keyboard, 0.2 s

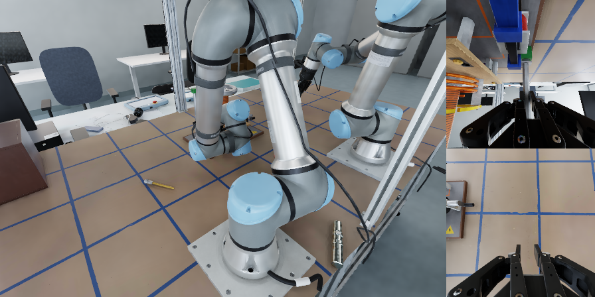R 411 422 1193, -17 97 20, 76 0 65, 29. L -121 447 913, -56 49 66, -77 -1 -64, 14. Camera 579, -1 54 84, 100 1 0

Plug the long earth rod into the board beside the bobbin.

R> x1 L> f2 x14
